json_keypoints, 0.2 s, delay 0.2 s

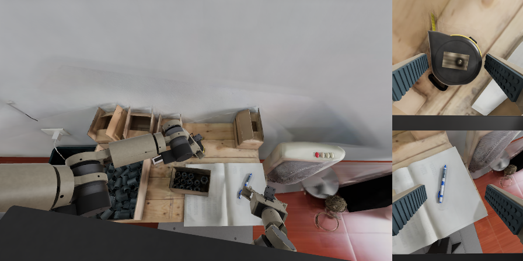R 318 -181 137, 45 -13 -88, -28 -96 0, 76. L 503 76 26, 19 -20 -96, -73 -68 0, 75. Base. Head 8 62. Camera 174 8 831, 47 10 -88, 14 -99 -3
{"right": {"points": [264.2, -165.2, 243.2, 331.9, -135.0, 137.4, 304.9, -226.7, 137.2]}, "left": {"points": [480.6, 100.5, 140.8, 468.7, 43.8, 25.6, 537.8, 108.7, 25.5]}, "base": [0.0, 0.0, 0.000], "head": [0.140, 1.080]}

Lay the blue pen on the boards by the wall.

{"right": {"points": [265.9, -153.1, 233.9, 330.0, -134.2, 127.2, 305.8, -206.7, 127.1]}, "left": {"points": [474.9, 106.2, 168.1, 462.7, 49.3, 52.8, 532.3, 114.4, 52.7]}}
